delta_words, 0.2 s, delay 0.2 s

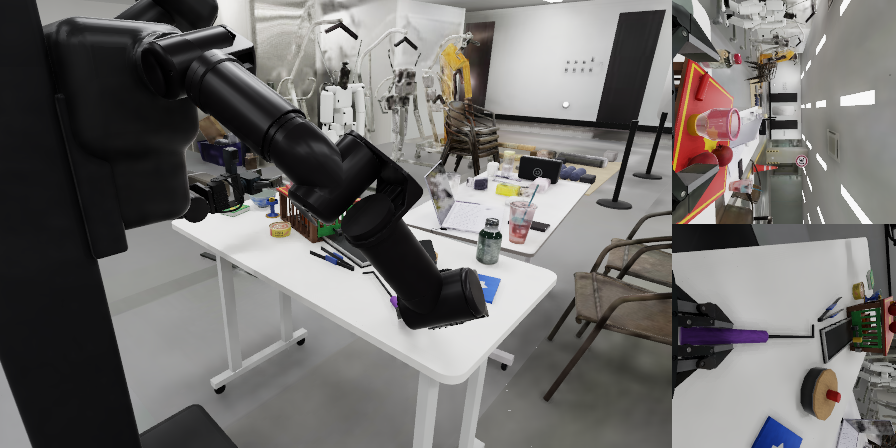R 160 521 791, -20 64 74, 97 0 26, 20. L -206 335 1332, 71 -12 69, 70 3 -71, 107. Camera 542, 0 36 93, 100 0 0

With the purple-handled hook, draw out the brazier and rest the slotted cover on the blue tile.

R up 7 close 20
